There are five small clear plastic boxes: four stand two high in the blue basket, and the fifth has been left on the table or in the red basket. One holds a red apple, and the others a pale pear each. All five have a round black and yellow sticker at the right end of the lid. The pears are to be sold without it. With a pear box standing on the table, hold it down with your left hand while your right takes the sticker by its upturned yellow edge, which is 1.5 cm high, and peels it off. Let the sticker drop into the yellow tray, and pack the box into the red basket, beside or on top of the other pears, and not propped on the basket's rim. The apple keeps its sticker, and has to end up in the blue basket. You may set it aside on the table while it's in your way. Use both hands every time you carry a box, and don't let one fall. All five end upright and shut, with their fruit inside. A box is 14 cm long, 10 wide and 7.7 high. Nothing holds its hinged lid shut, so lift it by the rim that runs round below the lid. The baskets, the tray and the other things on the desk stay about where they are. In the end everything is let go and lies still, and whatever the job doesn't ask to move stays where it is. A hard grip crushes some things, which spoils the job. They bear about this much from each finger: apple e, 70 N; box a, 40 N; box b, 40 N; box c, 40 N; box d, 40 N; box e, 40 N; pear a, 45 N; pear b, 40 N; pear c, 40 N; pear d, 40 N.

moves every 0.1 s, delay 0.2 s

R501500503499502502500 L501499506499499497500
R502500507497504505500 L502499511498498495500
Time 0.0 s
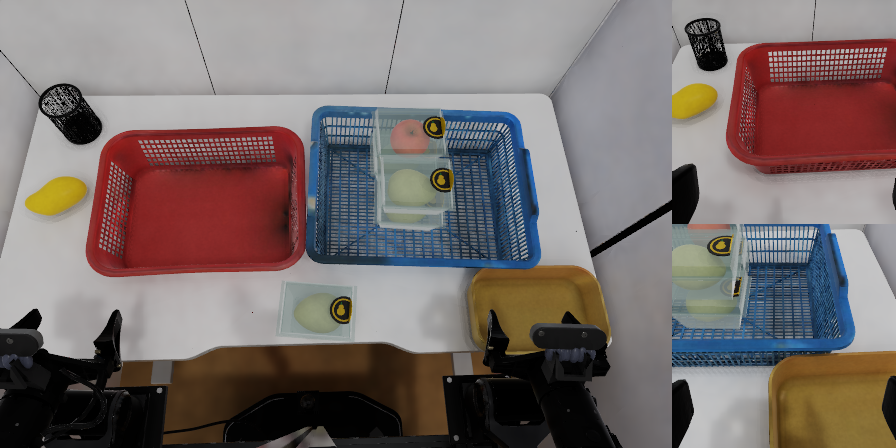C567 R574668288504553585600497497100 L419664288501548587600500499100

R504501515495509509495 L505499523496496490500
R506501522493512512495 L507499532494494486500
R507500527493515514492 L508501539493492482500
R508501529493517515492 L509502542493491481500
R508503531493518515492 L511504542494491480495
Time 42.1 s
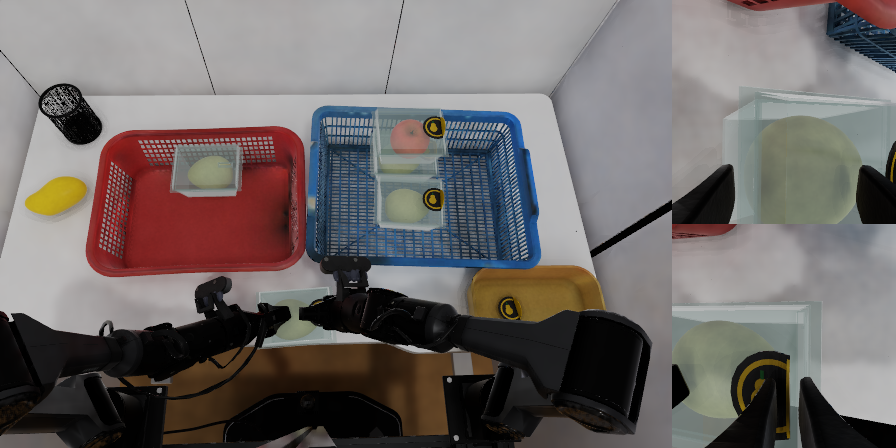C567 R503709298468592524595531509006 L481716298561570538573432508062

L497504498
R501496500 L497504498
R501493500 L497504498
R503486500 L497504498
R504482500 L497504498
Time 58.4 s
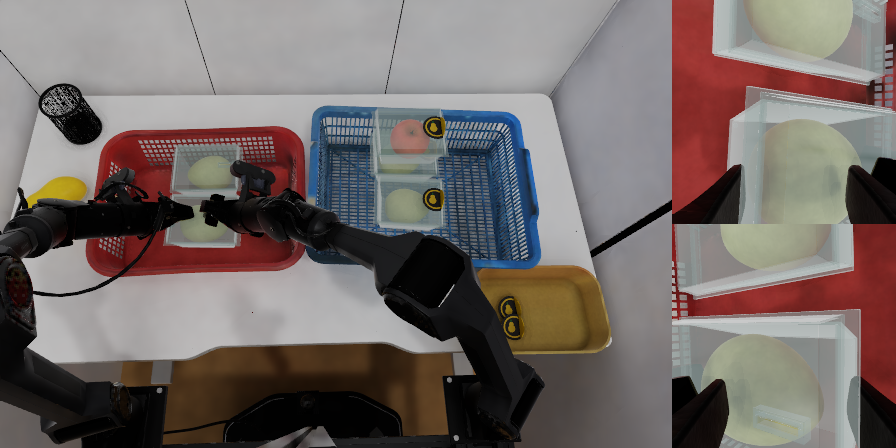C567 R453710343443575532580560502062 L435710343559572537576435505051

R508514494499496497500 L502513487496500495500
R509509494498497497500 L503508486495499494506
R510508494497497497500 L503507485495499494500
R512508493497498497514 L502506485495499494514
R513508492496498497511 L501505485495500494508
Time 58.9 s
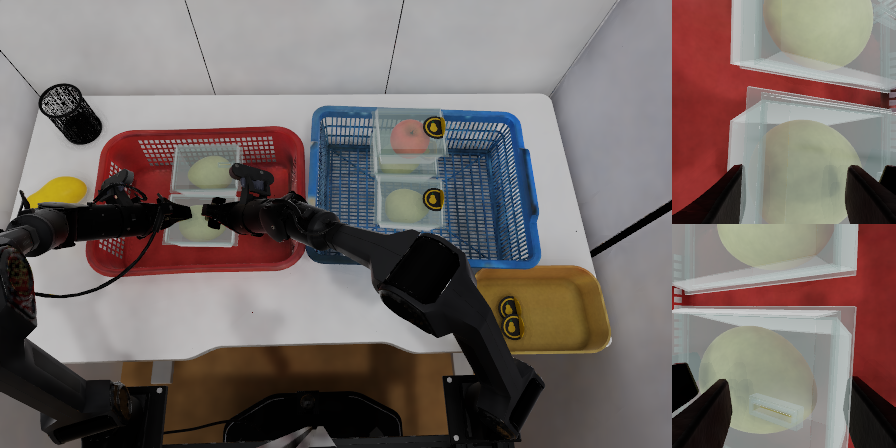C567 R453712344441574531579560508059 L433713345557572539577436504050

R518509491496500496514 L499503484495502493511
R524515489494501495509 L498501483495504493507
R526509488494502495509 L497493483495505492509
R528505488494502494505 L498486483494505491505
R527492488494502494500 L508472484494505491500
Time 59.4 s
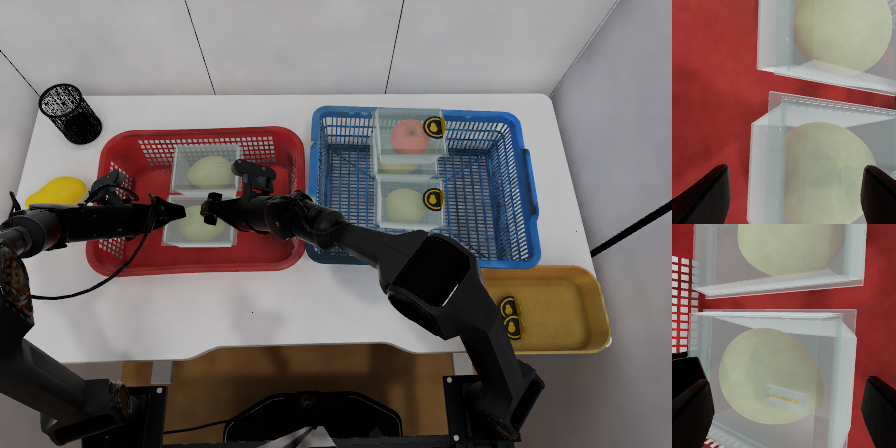C567 R455707344439572533578562509080 L427713345555573540579439504069

R527482489494501494500 L518460484494504491500
R538480490493501493500 L537458486494504491500
R548484491493500492500 L553462487494504491500
R553494492493501492500 L559473487493505491500
R552503491492500492500 L556482488493504492500
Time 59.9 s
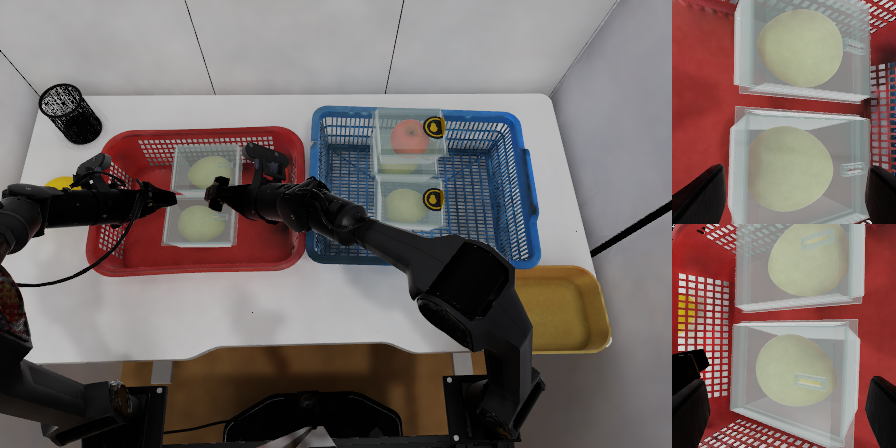C567 R461692345438569537576565506082 L430700346556573540579438502071

R549509489492500492500 L549488490493503494500
R539514487491499493500 L536494489493503495500
R538513487491499493496 L535495489493503496500
R541512488491499494500 L539495489493503497500
R546510488491499494500 L544493490493503497500
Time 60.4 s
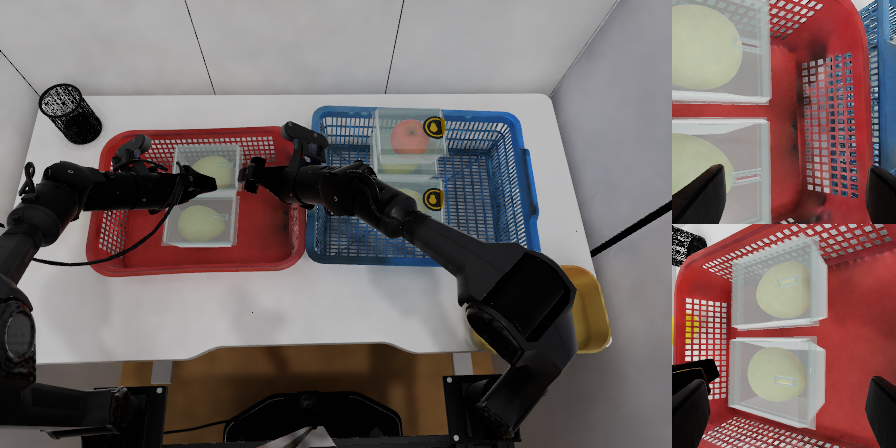C567 R476682347440569540577564505082 L449690348560571538577436500071

R538513487491499494500 L535496489492503497500
R538514486491499494500 L534498489492503497500
R541515486491499495500 L537499490492503498500
R546514487491499495500 L542499490492503498500
R536516486491498495500 L531505489491503499500
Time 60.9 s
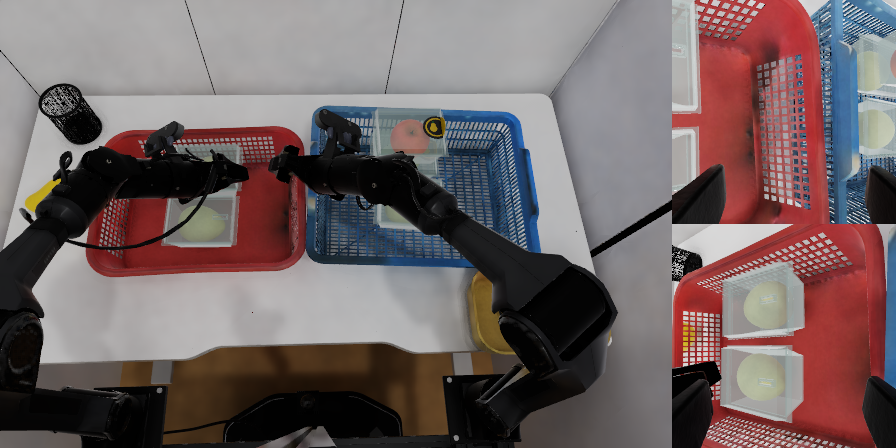C567 R490676349441569541577563503079 L464683350561570538576435498071

R536519486491498496500 L531510490491503500500
R539522485490498496500 L534513491491504501500
R545523486490498497500 L541513492491504501500
R532522484490497497500 L528515490490503501500
R531525484491497498500 L527519490490503501500
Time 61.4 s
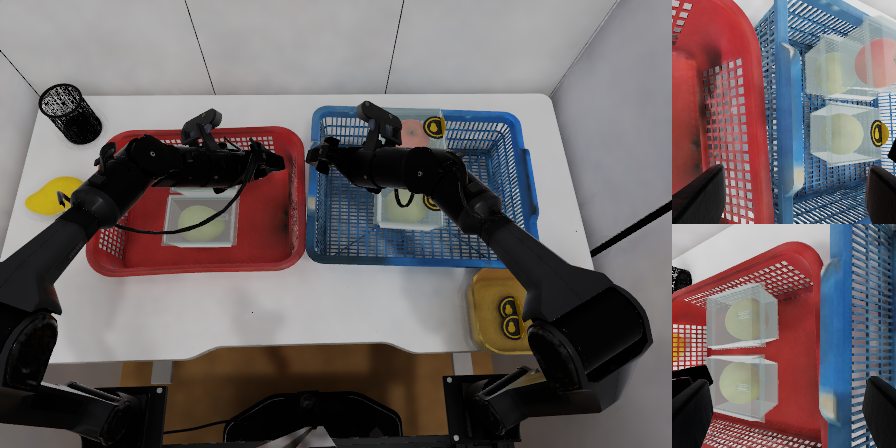C567 R507673352443570544578563501079 L481678353562568538575434495071

R535528484490498498500 L531522491491503502500
R541531485490498498500 L539524492491503502500
R529527484490497499500 L526523491491503502500
R527529483491497500500 L525527491491503503500
R529532483491497500500 L528531492491503503500
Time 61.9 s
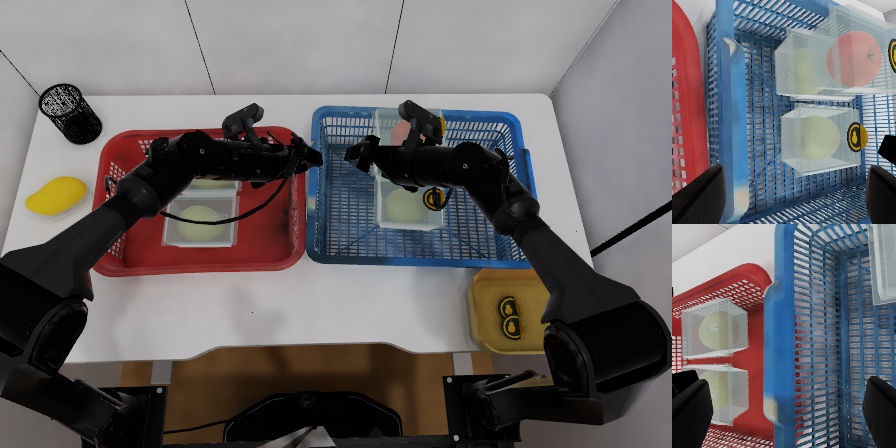C567 R520676354445570545579562499079 L494678354563568537575434494071

R535535484491497501500 L535534493491503503500
R525530483491496501500 L524532491491503504500
R523531482491496502495 L524533492492503504500
R526534483490497502495 L527534493492503504500
R531538483490497503500 L533537494492503504500
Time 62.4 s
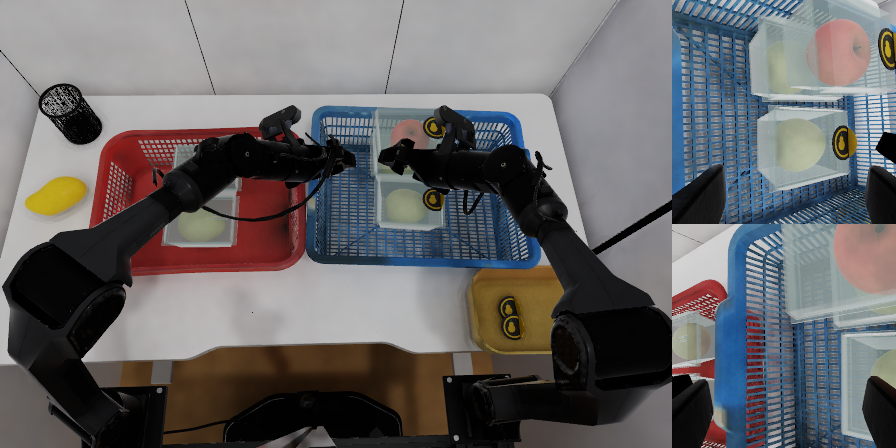C567 R534680356447570548580560499078 L508682356564568535574433494071

R521535483490496504500 L523535492492503505500
R517533482490496504500 L519535492492503505500
R514531482490496505500 L517534493492502505500
R514530482490496505500 L517533493492502505500
R510528482490496505500 L514532491492502505500
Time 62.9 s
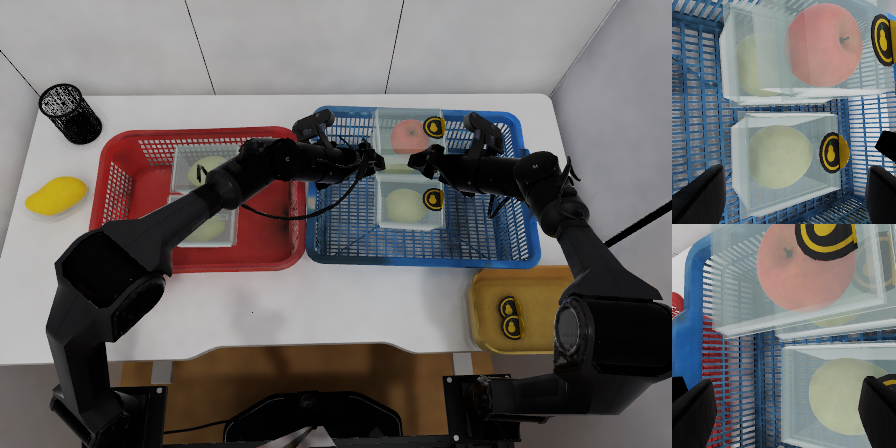C567 R548686358450571549581559497075 L521687358565568534574434492071

R505526481491496506500 L510531491492502505500
R499523481491496506500 L504529490492502505500
R497521481491496506500 L502528490492502505500
R496521481491496507500 L500528490492502506500
R497521481491496507500 L501528491492502506500
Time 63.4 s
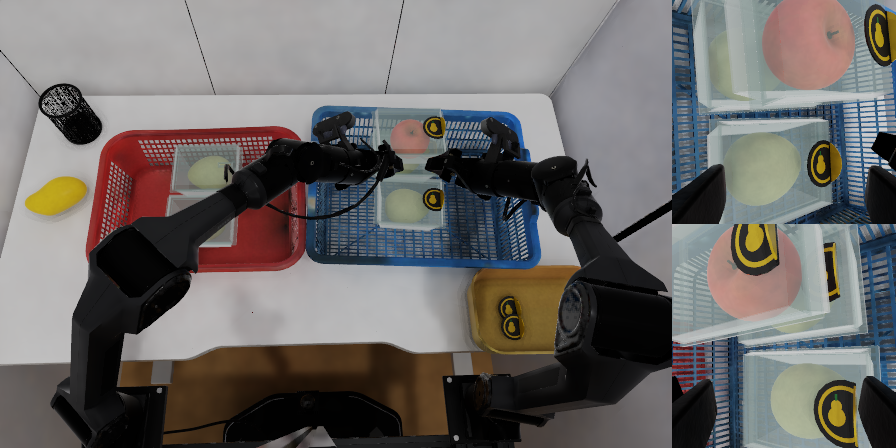C567 R556690359451572549581558496075 L528690359565568534574433492071

R496520481491496507500 L501529490492502506500
R496520481491496507500 L500530489492503506500
R495519481492496507500 L499530488492503506500
R492518481492496507500 L496529488492503506500
R489516481492496507500 L494527487492502506500
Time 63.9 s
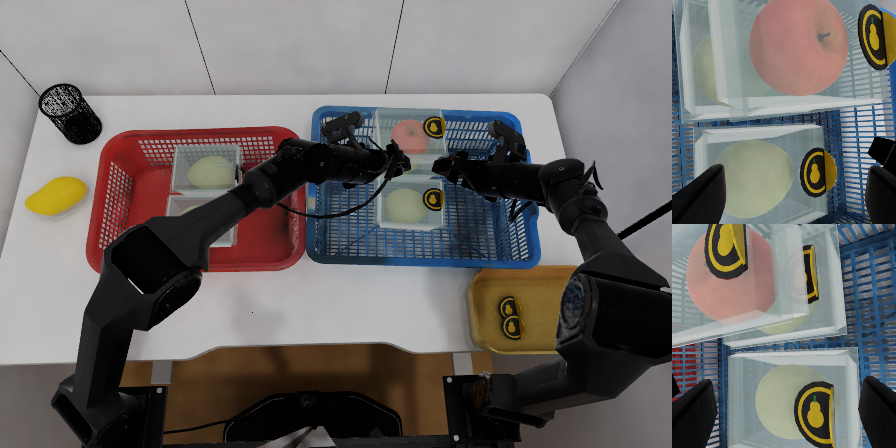C567 R559692359451572549581558495075 L532691360565568534574433491071

R488516480491496507500 L493526488492502506500
R488516480491496507500 L492525488492502506500
R488516480491496507500 L492525488492502506500
R488516480491496507500 L492526489492502506500
R489512484493496506500 L492524490492502506500
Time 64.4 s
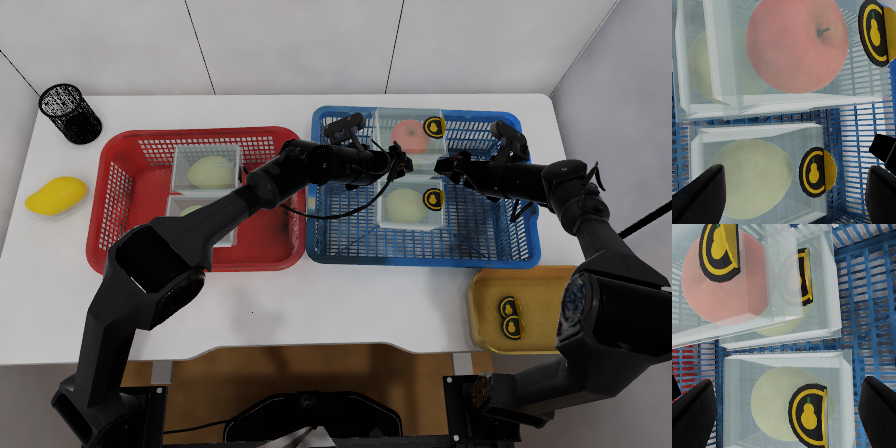C567 R560693358451572549581558495075 L533692360565568534574433491071

R492507490496497504500 L493518492494501504500
R496502495498499502500 L495511496496500503500
R498501498 L497504500
L498500502
L499498502
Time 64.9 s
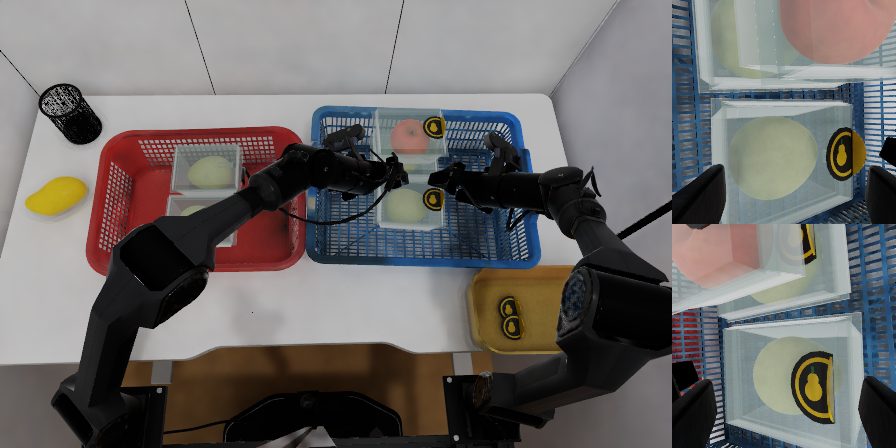C567 R557696354445573542578562494075 L531698357562573527577436495071

L501497501
L501498501
L501497501
L501497501
L501498501
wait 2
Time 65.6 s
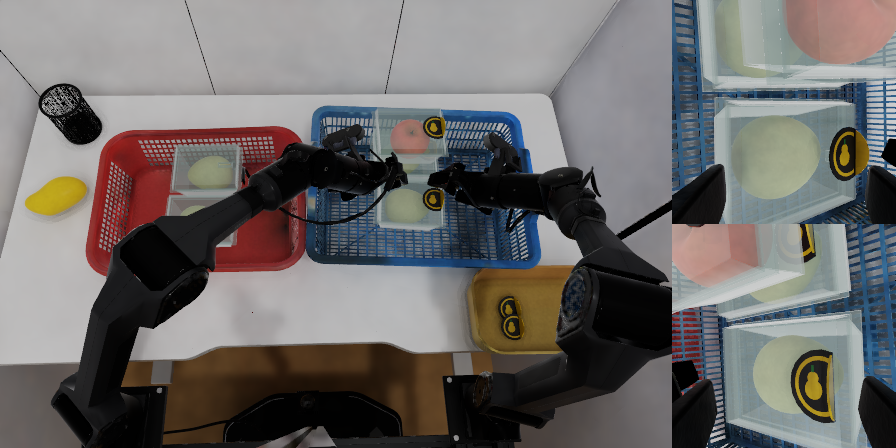C567 R557697354445573542578562493075 L531698357562574527577437495071

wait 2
R500506501 L500507500
R500513501500499500500 L500514500
R500527501 L501528499500499500500
R499538502501498499500 L502539499
R500532502 L501534500500498499500
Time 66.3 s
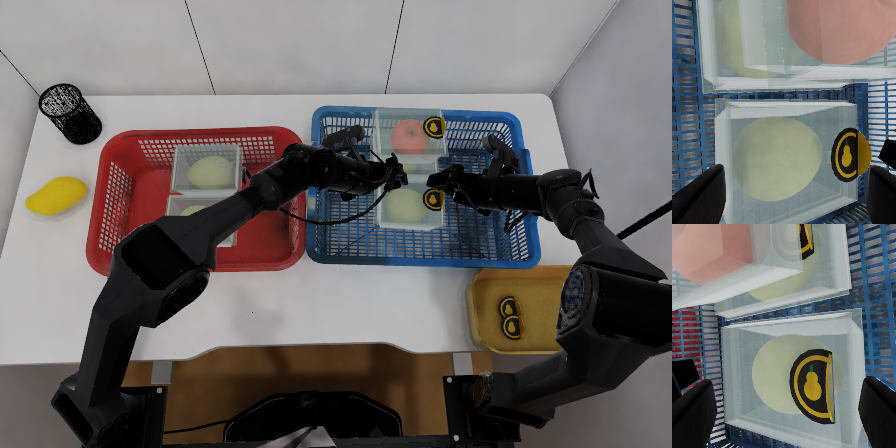C567 R556699354444572541577563493075 L531700357562574527577437494071

R496526503501498498495 L506528500
R491523503501499499495 L511523500
R488519502501499499494 L514517499501498499496
R488514502 L516510498
R493507502 L513502498501499498495
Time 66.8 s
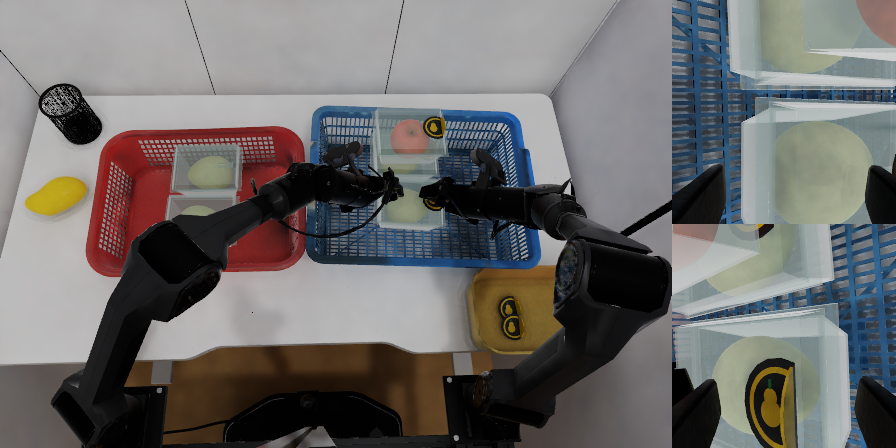C567 R554711354444572540577564494069 L532714357561574528578437497070

R497504501 L508503497
R498502500500499498495 L506502497501501500492
R497502500500499498495 L506502497501501500492
R497501500500499499492 L505503497501500500492
R497501499500499499492 L505503497500500500492
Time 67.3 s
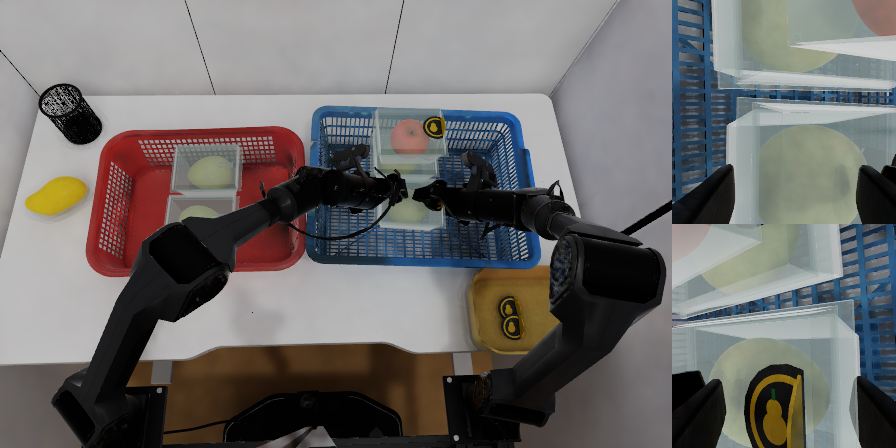C567 R552713355444572541577563494063 L535713357562573529577436497059

R497499499500499499495 L505502497500500500495
R497498499500498499495 L505501496501501500495
R498488499500498499506 L504491496500501500506
R498477499 L504481496
R498471499 L503475496
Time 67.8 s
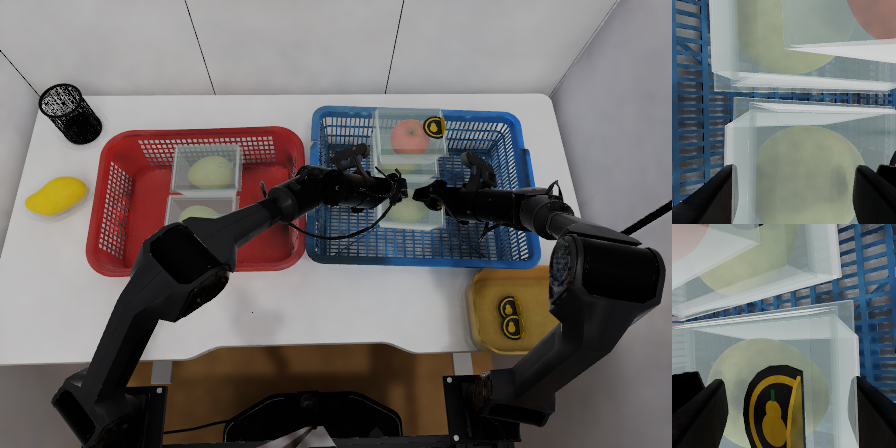C567 R552712355445573541577563493062 L535713358562573529577436497058

R497468501502497500506 L503470496501501499506
R496473502503497501500 L503474498
R495480503504497501500 L504481498503501498500
R495485503504497501506 L505487498
R495487503503497501500 L505489498
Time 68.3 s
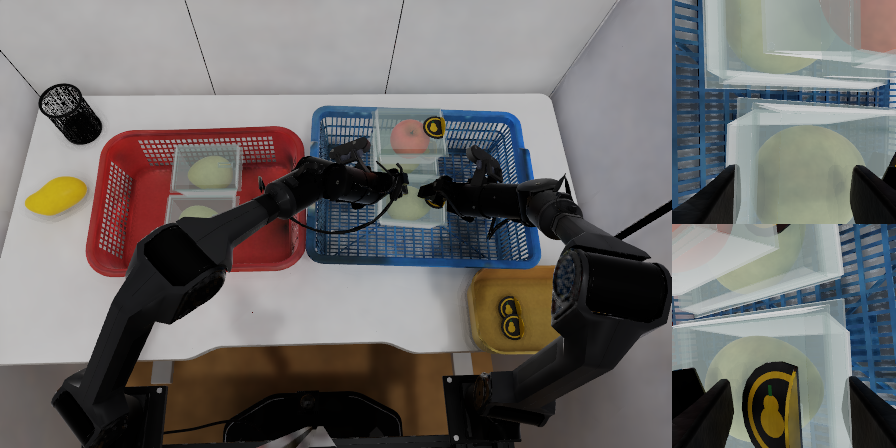C567 R553707354447575540578561490057 L535708357560575528578437498055

R495487503503497501500 L505489498
R495487503503497501506 L505489497
R495488502503497501500 L505490497
R495492501502497501500 L505493497
R496496500501498501500 L505497496
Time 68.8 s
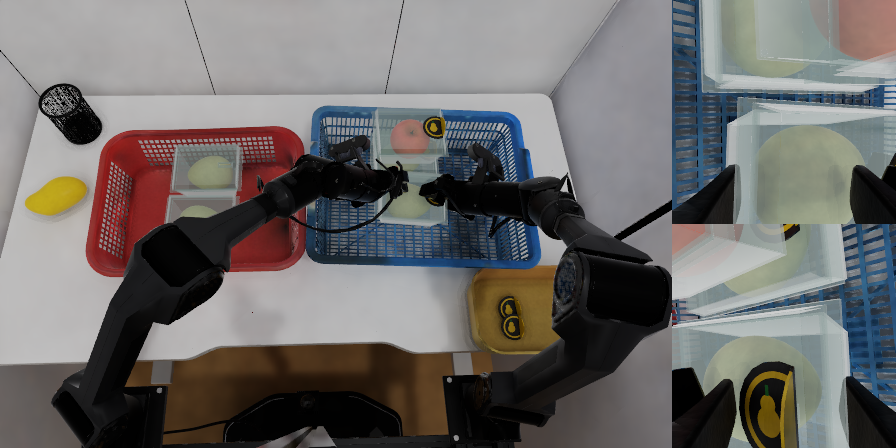C567 R553705354447574541579561491054 L534706358561574529578437498055

R496498499 L505499495
R496499499 L505500495
R496499499 L505500495
R496499499 L504500495
R496499499 L504500495
R496499499 L504500496
R497499499 L504500496
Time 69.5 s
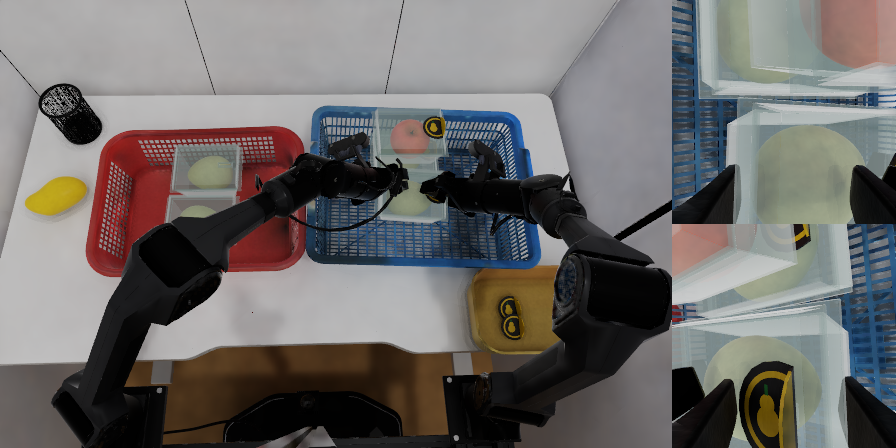C567 R553704355446574541579561493053 L534705358561573530577436497055

R497499499 L504500496
R497499499 L504500496
R497499499 L504500496
R497499499 L504500496
R497499499 L504500496
R497499499 L504500496
R497499499 L504500496
R491493493 L499494490
R486487488500498501500 L494488485500501500500
R477476477 L484477474499500501500
R469469469499498501500 L477470465
R463463463 L472465458498499501500
R461461460499498501500 L470463455
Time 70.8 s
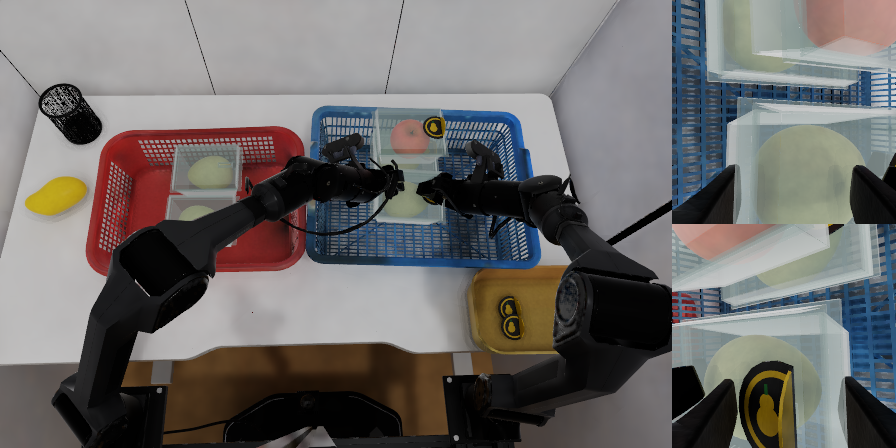C567 R549698351446573541579561495053 L530699354561573531577436498055

R464468462 L473469458
R467475465498498501500 L477477461499500500500
R469480468 L479482464
R478488479 L488489475
R478490480 L488490475500501501500
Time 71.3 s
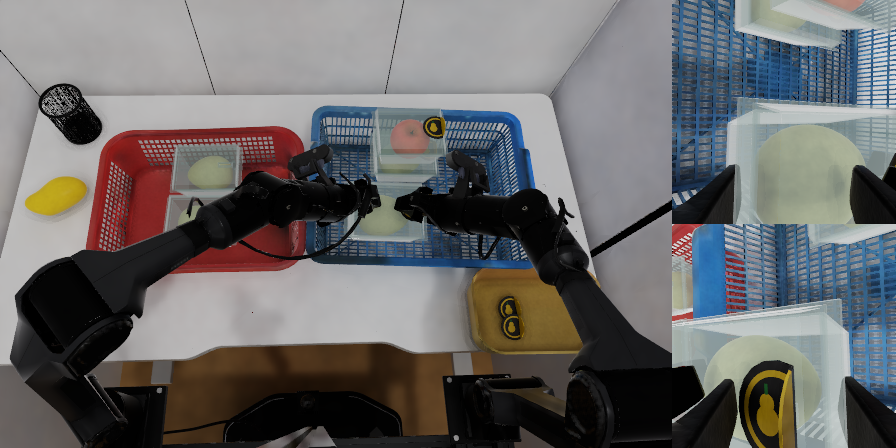C567 R536683335444573540579561498053 L517685338560573532577436501055

R474490477500499502500 L485490472
R470488472 L480489467501500501500
R478491483 L488492478
R477495484 L488496478
R473498482503500501500 L485500477503501500500
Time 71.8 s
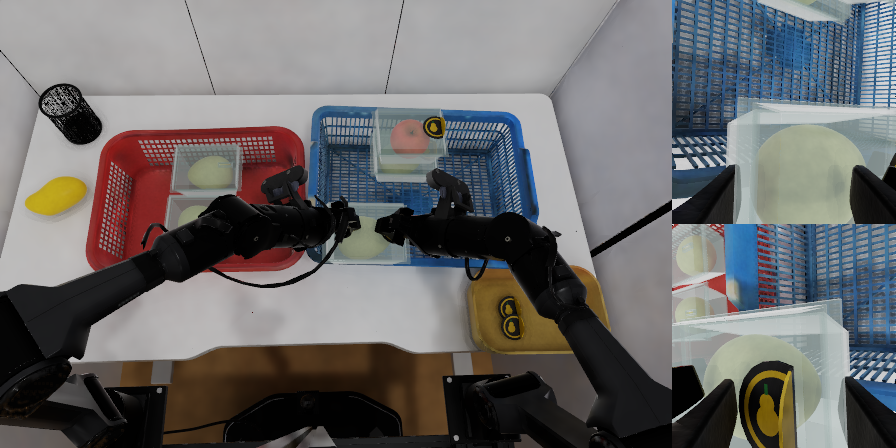C567 R528679323443574536579562498053 L508680326559574532578437504055

R469499477503500501500 L480501472
R468503478504500502500 L480505473504500499500
R468507481506500502500 L481509476504500499500
R471507487507500503500 L484509482505500498500
R473513492508501503500 L486515487505500498500
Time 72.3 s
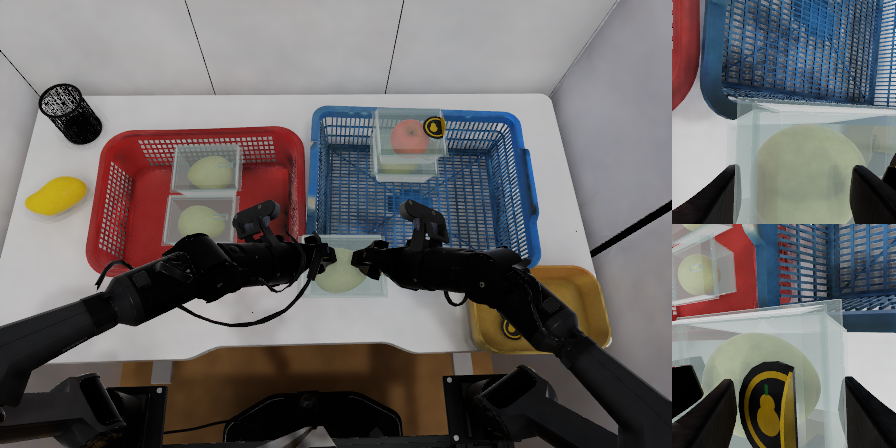C567 R518680309443576530580561497054 L499681312557576531578438507055

R474518496509501504500 L487520490506500498500
R477516501509501504500 L490519496506500498500
R480521506509501505500 L492524500505499498500
R482527508509501505500 L494529503505499499500
R484526510509501505500 L496527505505500499500
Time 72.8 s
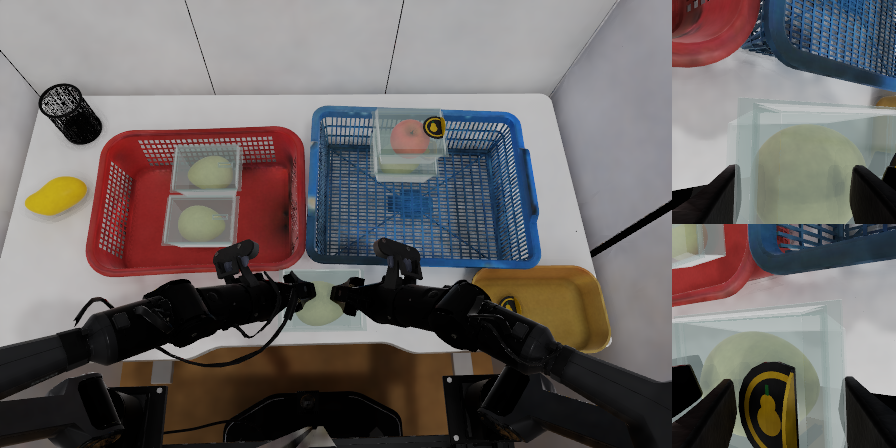C567 R511690299444578529581559498054 L492691301558575531578438507055

R488529513508502505500 L499530508504500499500
R491532514507501505500 L501534509504500499500
R492528515506501506500 L502530510504500499500
R493527514506501506500 L501529511504500498500
R494528513505501507500 L500529511504501499500
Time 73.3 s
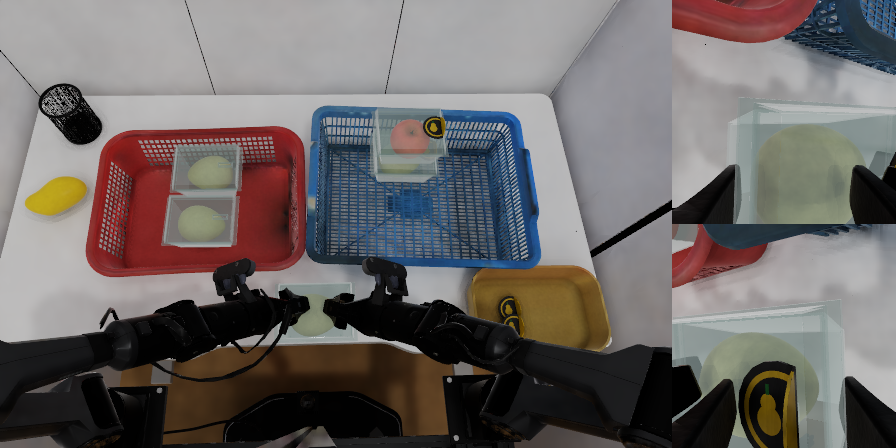C567 R509704298445577531581558500054 L489705300557575533578438507055

R496521514505501506500 L500523511504501499500
R497513514505502506500 L499515511504501498500
R499504513505502506500 L497506510503501498500
R501502511504502505500 L496504509
R503502510502502504514 L495503508501501501514
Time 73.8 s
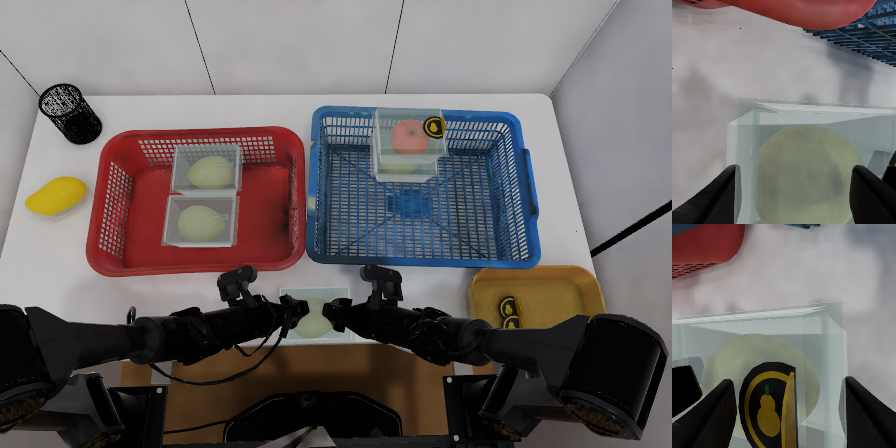C567 R508713299443575533580560501054 L489715301558574534577437506055

R505501509502502503500 L493503507
R506500507502502503510 L490502508500499501508
R507499505502501503500 L487502508499496501500
R513496504502501504509 L486500507499495501500
R517494503502500504508 L484500506498494502500
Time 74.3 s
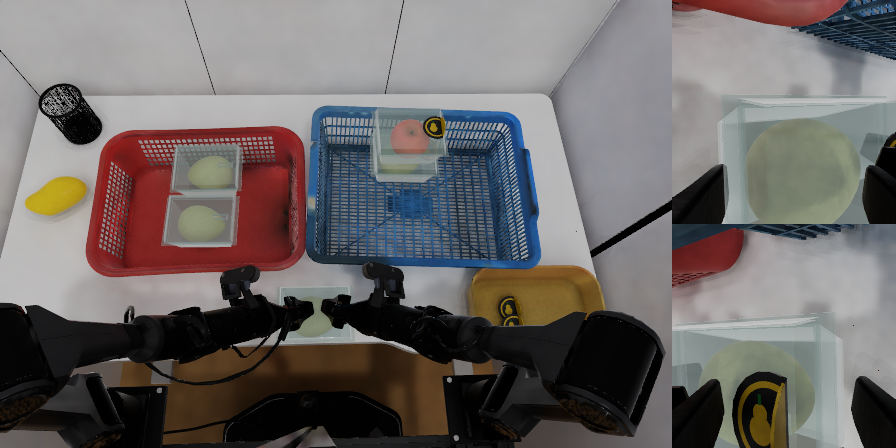C567 R509714301443575534580560501068 L490714300561572533576436499069

R515484502503502503500 L485501504498494502500
R510476501504503503500 L486503504498494503500
R507475501504504502500 L488504503498495502500
R502478502502503500495 L489505502498495502500
R497480502500501498495 L490506502498495502500
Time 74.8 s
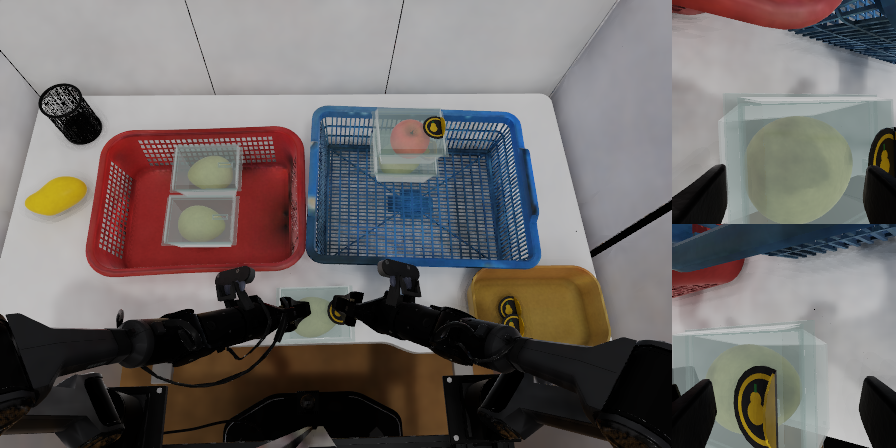C567 R515707301444574537580560502075 L488712299561571534576435499069

R496483503499500497500 L490506502498495502500
R496487503500499498500 L490506503498495502500
R497491503499499494495 L490506503498496502500
R496492502499499491495 L490506503498496502500
R497494503499500491492 L490506504498496502500
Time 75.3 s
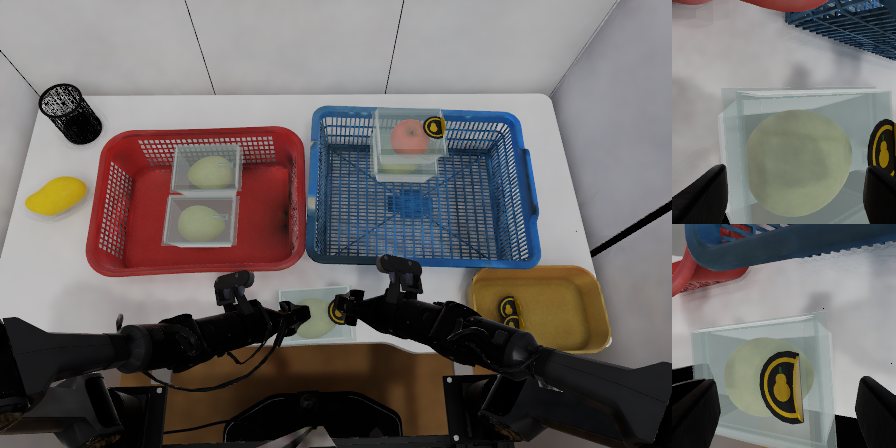C567 R515701299450580534585553501069 L489711298561571534576435499069

R498498503498499489492 L490506505498495503500
R499503502496498485492 L490506505498495503500
R498505502496497486492 L489506506498495502500
R498506502497498489492 L490507506498495502500
R498506504499499495492 L491506505498496502500
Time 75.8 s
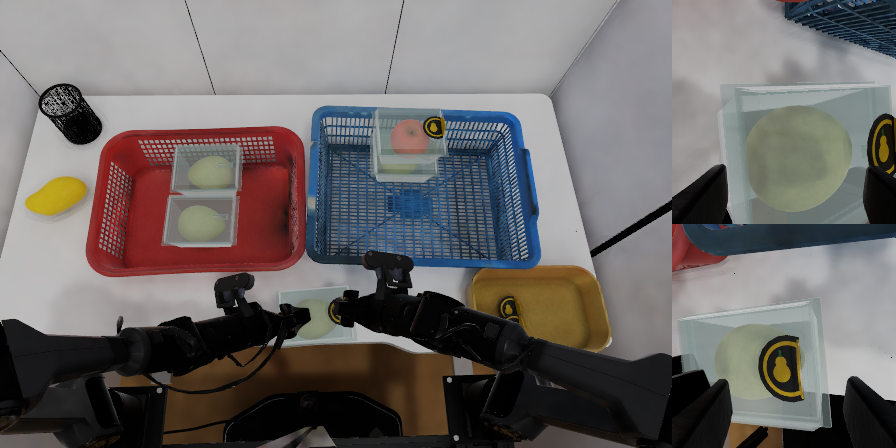C567 R515698297466590527594535502056 L489711297561572534576435500069

R497506505500500499492 L493505504499498502500
R496506507501501501494 L495504502
R495506507 L496504500
R494506508 L498503499
R494505508 L499502500
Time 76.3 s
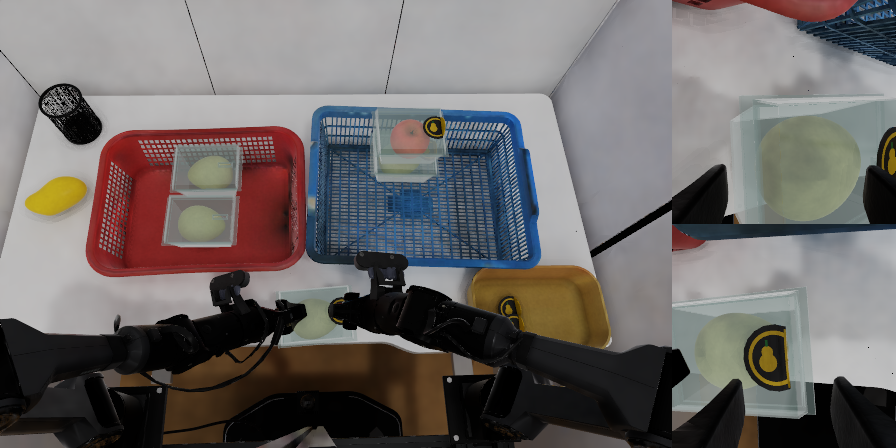C567 R516698296471592525596529503045 L487712299559572535577436503069

R494503508502501503500
R495501506502500503500
R498501505
R500501503
R501502501
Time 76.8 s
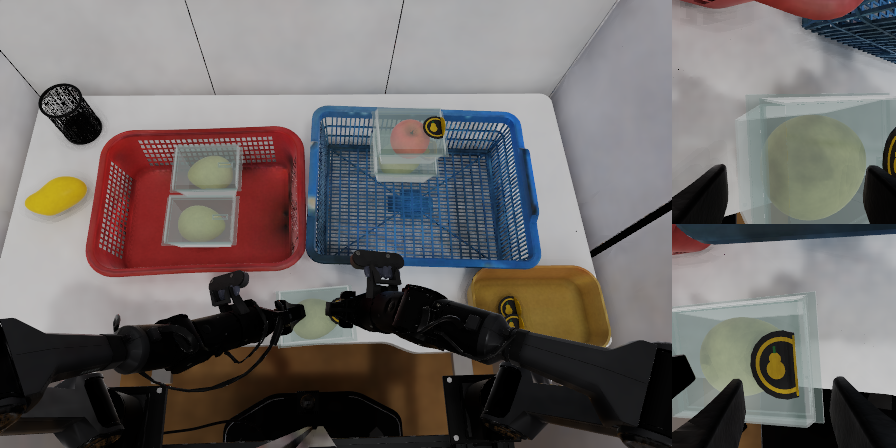C567 R514699298470592526595531503045 L486713298559573535577436503069

R501502500
hold
hold
hold
hold
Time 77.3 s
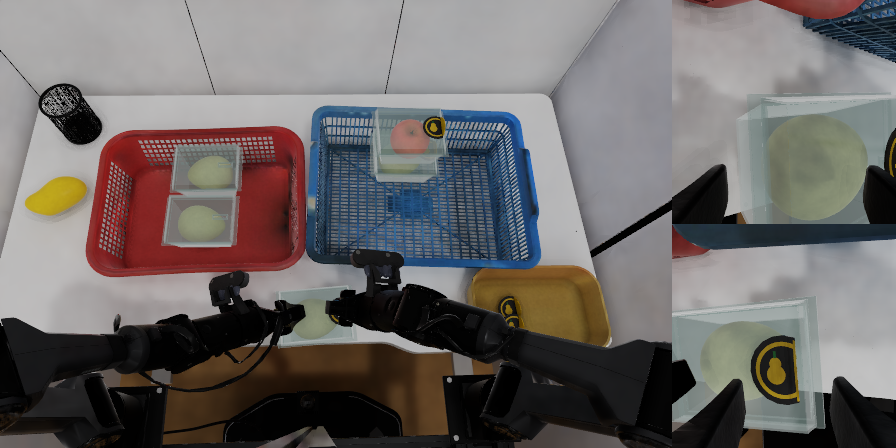C567 R514699298469592526595531503045 L486713298559573535577437503069

R500504500500499500495 L503501500498499500500
R499508501500498500495 L506502499497499500500
R497516503500495500483 L510504499495499499500
R495522504500493500485 L514506500494498498500
R494521502500494500489 L511508500496499498500
R494517500500497501495 L507509501
R496510500 L505505501
